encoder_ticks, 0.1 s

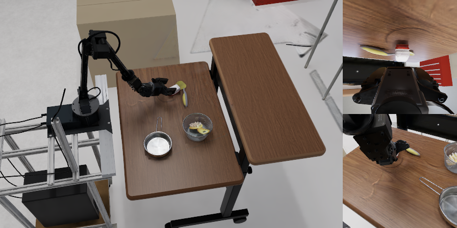R joints 5 13 55 155 40 10, 327 75 64, 79 35 -51, -41 91 -1, 50. Camera 166 -815 1091, 11 59 -80, 98 -19 0
2109,2196,2671,3807,2498,2161,50

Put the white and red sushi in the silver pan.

2129,2231,2664,3838,2533,2140,51
